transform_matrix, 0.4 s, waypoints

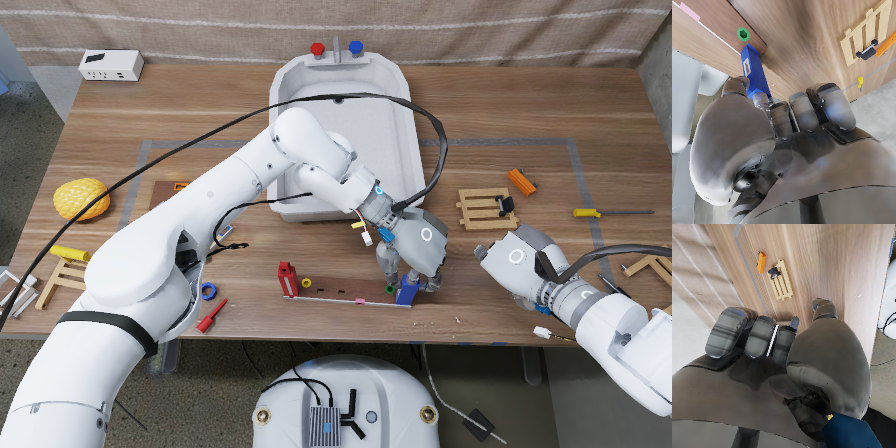R 407 -256 183, 32 -36 -88, -88 -45 -14, 34, tips -50 -140 234, -47 -182 234, -20 -142 134, 1 -143 131, 21 -149 123. L 413 -115 107, 0 0 -100, -9 -100 0, 26, tips -65 148 219, -65 184 219, -32 149 122, -11 151 120, 9 156 112. Camera 158 9 845, 46 1 -89, -1 -100 -1
right matrix: 0.342 -0.883 0.323 0.407 -0.818 -0.449 -0.360 -0.256 0.462 -0.141 -0.876 0.183; gripper: 0.034; thumb: -0.050 -0.140 0.234; index: -0.047 -0.182 0.234; middle: -0.020 -0.142 0.134; ring: 0.001 -0.143 0.131; little: 0.021 -0.149 0.123
left matrix: 0.996 -0.091 0.002 0.413 -0.091 -0.996 0.001 -0.115 0.002 -0.001 -1.000 0.107; gripper: 0.026; thumb: -0.065 0.148 0.219; index: -0.065 0.184 0.219; middle: -0.032 0.149 0.122; ring: -0.011 0.151 0.120; little: 0.009 0.156 0.112

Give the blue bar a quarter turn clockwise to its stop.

right matrix: 0.342 -0.883 0.322 0.407 -0.819 -0.448 -0.359 -0.256 0.462 -0.141 -0.876 0.183; gripper: 0.036; index: -0.047 -0.181 0.234
left matrix: 0.996 -0.092 0.001 0.413 -0.092 -0.996 0.000 -0.114 0.001 0.000 -1.000 0.107; gripper: 0.041
